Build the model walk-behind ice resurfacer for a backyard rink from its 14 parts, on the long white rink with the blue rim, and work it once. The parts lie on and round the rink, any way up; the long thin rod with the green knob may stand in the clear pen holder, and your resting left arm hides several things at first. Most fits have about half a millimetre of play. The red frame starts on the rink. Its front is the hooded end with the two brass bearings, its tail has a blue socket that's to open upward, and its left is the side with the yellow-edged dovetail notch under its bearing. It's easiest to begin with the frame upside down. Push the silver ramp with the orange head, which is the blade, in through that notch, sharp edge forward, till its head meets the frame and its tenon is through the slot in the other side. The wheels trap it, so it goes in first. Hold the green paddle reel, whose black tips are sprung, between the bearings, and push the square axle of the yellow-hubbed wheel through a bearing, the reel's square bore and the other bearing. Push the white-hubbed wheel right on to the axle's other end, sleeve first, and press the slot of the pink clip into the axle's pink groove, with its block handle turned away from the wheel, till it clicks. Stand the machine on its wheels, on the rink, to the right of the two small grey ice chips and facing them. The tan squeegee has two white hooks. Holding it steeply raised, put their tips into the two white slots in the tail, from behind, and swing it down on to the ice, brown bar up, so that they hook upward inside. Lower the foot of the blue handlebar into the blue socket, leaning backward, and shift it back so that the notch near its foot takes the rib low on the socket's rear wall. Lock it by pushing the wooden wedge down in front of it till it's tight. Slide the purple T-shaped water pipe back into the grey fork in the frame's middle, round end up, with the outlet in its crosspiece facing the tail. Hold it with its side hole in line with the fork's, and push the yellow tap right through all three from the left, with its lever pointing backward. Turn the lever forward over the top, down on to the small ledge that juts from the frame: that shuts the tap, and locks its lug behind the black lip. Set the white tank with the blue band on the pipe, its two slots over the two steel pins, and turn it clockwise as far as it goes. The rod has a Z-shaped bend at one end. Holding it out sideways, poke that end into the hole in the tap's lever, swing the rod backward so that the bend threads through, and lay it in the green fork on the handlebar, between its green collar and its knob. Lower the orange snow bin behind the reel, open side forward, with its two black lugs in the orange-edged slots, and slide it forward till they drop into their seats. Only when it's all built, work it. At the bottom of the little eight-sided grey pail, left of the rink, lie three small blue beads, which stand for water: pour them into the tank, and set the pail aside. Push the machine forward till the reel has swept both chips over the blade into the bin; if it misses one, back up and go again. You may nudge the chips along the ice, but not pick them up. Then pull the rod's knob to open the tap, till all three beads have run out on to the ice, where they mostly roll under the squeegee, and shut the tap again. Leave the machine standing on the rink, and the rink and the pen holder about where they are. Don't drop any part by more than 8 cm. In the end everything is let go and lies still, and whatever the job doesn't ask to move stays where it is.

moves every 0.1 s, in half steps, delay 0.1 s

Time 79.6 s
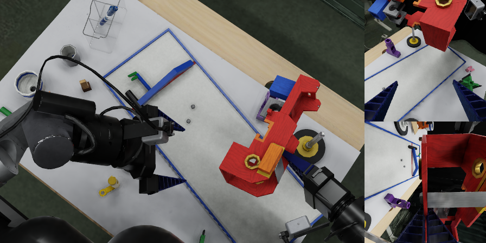C576 R541747296434535566472407522005e571688192 L496748294583556496501491400102e386703258

R488492490494484467496
R491496491494486467496
R490500490494484467496
R491504491493484465496
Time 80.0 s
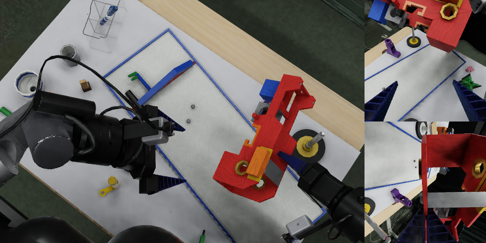C576 R539746295438554557448418523005e578677192 L496748294583556496501491400102e386703258

R492508493493486465496
R491510491494484467496
R493518490494484467496
R495522491493486465496
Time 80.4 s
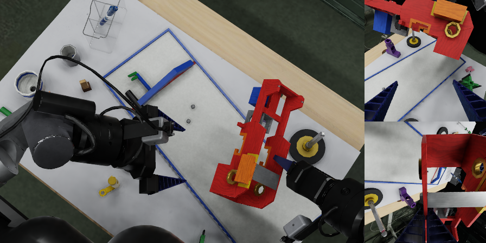C576 R538748293449571548428434520005e582665198 L496748294583556496501491400102e386703258

R495526491493484465496
R494528492494482467496
R494534492494484467496
R494538492494484467496
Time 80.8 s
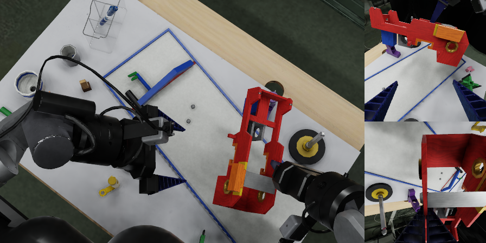C576 R538754291464585539412455516005e581656209 L496748294583556496501491400102e386703258

R493542490494484467496
R494546489493484465496e482530530
R494552489493484465496e480546526
R490552494494488472496
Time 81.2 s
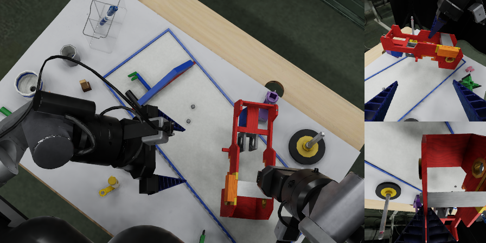C576 R538763289483594531402480506005e577656218 L496748294583556496501491400102e386703258

R493532495496492484496
R498528496497496490496
R504534498497498490496
R499536494499496494496e490538498
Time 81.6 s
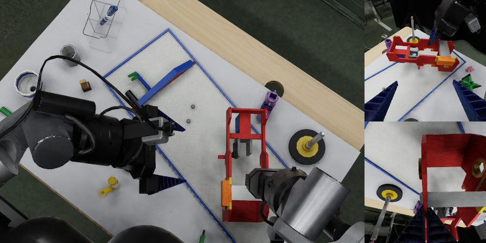C576 R536770289493596528400492502005e574662222 L496748294583556496501491400102e386703258

R503528496499498494496e494534492
R501522497
R496516502501498497496
R502516499500498496496
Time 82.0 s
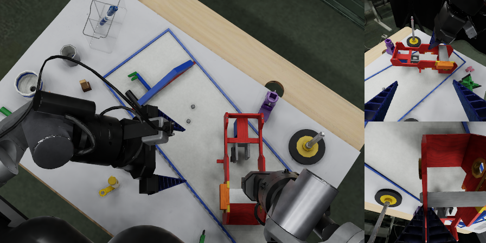C576 R536775288496596527400496501005e572668223 L496748294583556496501491400102e386703258

R499518498
R501518497498498496496
R501516497
R501510497e497514495
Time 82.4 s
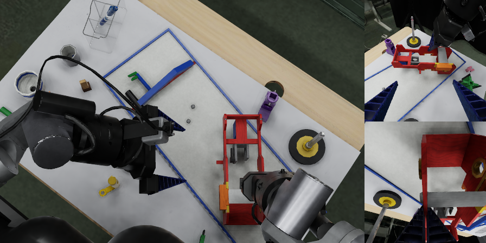C576 R536777288498596526400498500005e571669224 L496748294583556496501491400102e386703258

R503506496e500512491
hold
hold
hold
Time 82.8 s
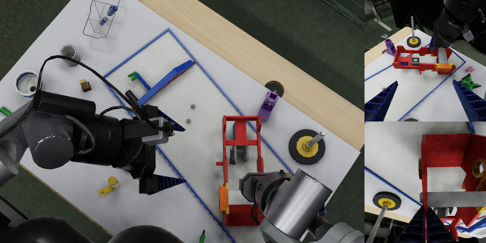C576 R536778288498597526400498499005e570671223 L496748294583556496501491400102e386703258

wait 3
R501502502
R500506500501500497496
R500508500
R495508498
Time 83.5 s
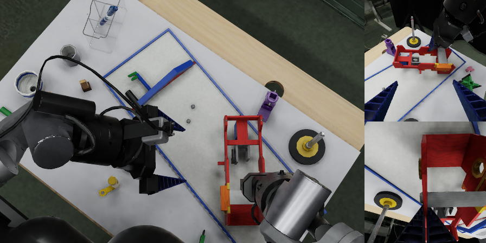C576 R537779288499596527400500499005e570671223 L496748294583556496501491400102e386703258

R497506499
R497504499
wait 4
R497502499500500500517
R499502498500500500517
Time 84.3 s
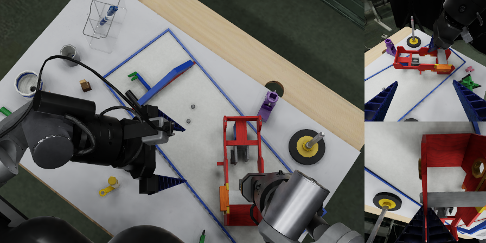C576 R537780288500596527400500499007e570672223 L496748294583556496501491400102e386703258

R499500498500500500512
hold
hold
hold
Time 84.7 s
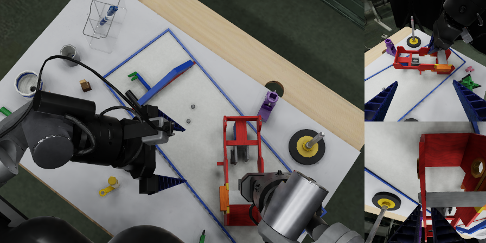C576 R536780288499596527400500499021e571671222 L496748294583556496501491400102e386703258

hold
R507462492501498502500
R512422484503496505500
R528424506514490513519
R536446521522484520519
R552468525526490518510
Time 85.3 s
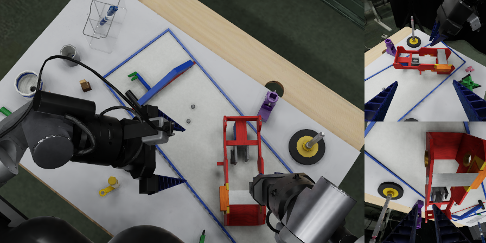C576 R539768288490594533401492492034e577664216 L496748294583556496501491400102e386703258

R558476528528494514500
R562492526530498509500
R568500530531502504500
R559514525529508498500
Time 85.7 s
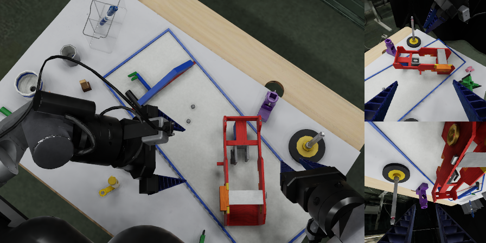C576 R551763294480583552402486485039e581662207 L496748294583556496501491400102e386703258

R554520521521512493500e489574445
R540520515516512496500
R523506513510506497500
R516508509507506496500
